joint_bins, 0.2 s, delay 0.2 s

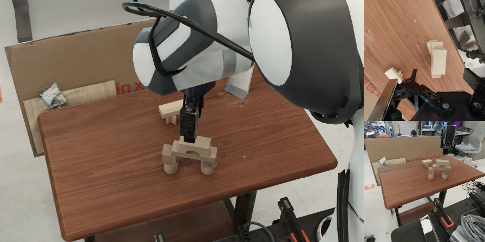R joints 5 6 -1 -138 -2 144 -56, 496 39 148, 0 -1 -100, -89 46 0, 88. Camera -173 254 944, 64 -18 -75, -26 -96 1

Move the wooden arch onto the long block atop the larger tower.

128 128 128 128 128 128 128 254
